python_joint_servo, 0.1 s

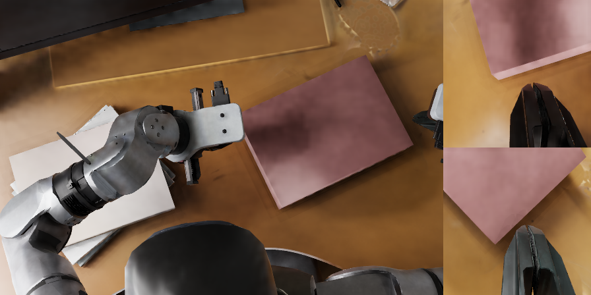R joints 2 -73 -4 29 29 -12 76, 210 -317 73, 33 56 -76, 88 -48 3, 0. L joints -55 29 -49 -20 -15 66 -50, 228 -50 66, -1 -62 -79, -100 2 0, 0. Camera 77 -14 965, 16 -3 -99, -17 -99 0
right.servo_j([0.042, -1.266, -0.061, 0.501, 0.508, -0.208, 1.335])
right.gripper.move(0.000)
left.servo_j([-0.960, 0.510, -0.850, -0.343, -0.259, 1.145, -0.865])
left.gripper.move(0.000)

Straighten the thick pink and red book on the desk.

right.servo_j([-0.017, -1.246, -0.007, 0.581, 0.465, -0.207, 1.362])
left.servo_j([-0.986, 0.495, -0.857, -0.279, -0.260, 1.123, -0.885])
